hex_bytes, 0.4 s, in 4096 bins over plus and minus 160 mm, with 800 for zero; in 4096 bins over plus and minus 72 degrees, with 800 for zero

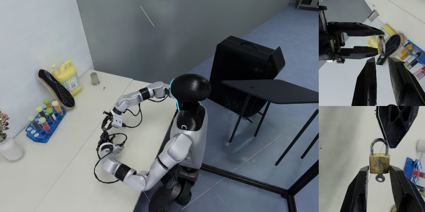R -279 817 680, -60 71 -36, -72 -68 -14, 23. L -275 807 635, -33 15 93, -61 73 -33, 16. Camera 938, 0 70 72, 100 0 0

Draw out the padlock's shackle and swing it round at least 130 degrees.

800800800800800800FFF8128008278007F4804FFF
